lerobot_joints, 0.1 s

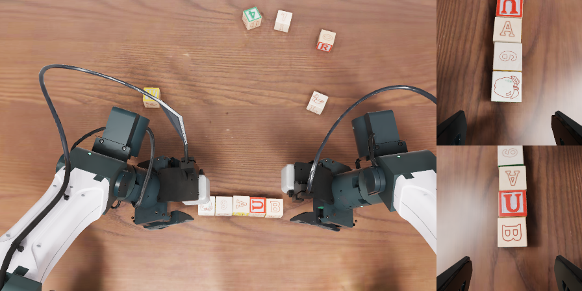R joints 9 81 39 -42 -38 -75, 205 -115 73, 0 61 -79, 100 -6 -5, 59. L joints -18 83 40 -35 38 65, 207 75 72, -2 -63 -78, -100 -2 5, 60. Camera 26 37 894, 32 -2 -95, 0 -100 2
{"right_j1.pos": 9.2, "right_j2.pos": 80.7, "right_j3.pos": 39.3, "right_j4.pos": -42.4, "right_j5.pos": -37.8, "right_j6.pos": -74.7, "right_grip.pos": 63, "left_j1.pos": -17.7, "left_j2.pos": 82.9, "left_j3.pos": 39.8, "left_j4.pos": -34.6, "left_j5.pos": 37.8, "left_j6.pos": 65.5, "left_grip.pos": 63}

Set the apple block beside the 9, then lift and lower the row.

{"right_j1.pos": 5.5, "right_j2.pos": 80.1, "right_j3.pos": 41.1, "right_j4.pos": -46.2, "right_j5.pos": -39.5, "right_j6.pos": -81.7, "right_grip.pos": 63, "left_j1.pos": -14.7, "left_j2.pos": 81.9, "left_j3.pos": 41.5, "left_j4.pos": -38.2, "left_j5.pos": 38.5, "left_j6.pos": 71.1, "left_grip.pos": 63}
